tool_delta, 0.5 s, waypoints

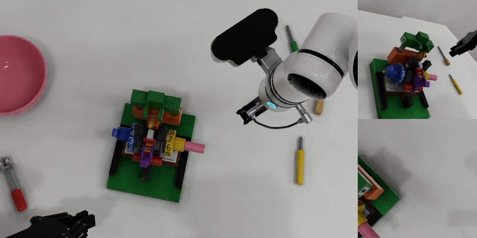R 125 917 308, -10 98 16, 82 -2 58, 27. L -135 864 119, 73 53 43, 68 -60 -42, 12. Camera 1035, 0 95 30, 100 0 0

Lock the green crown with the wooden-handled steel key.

R468540516487499564498 L500500500500500500499
